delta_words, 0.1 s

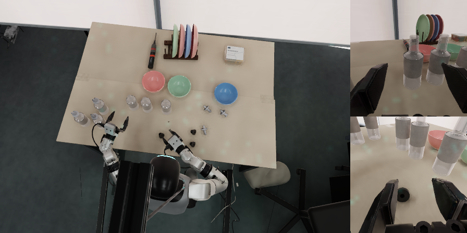R -40 1286 295, -63 26 73, 75 -5 66, 44. L -272 1231 380, 39 -1 92, 92 -1 -39, 70. Camera 1367, 0 96 29, 100 0 0

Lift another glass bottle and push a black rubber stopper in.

R left 9 down 16 near 5 tipnear 1 tipright 2 open 1 L right 14 down 16 away 22 tipnear 1 cw 2 close 1
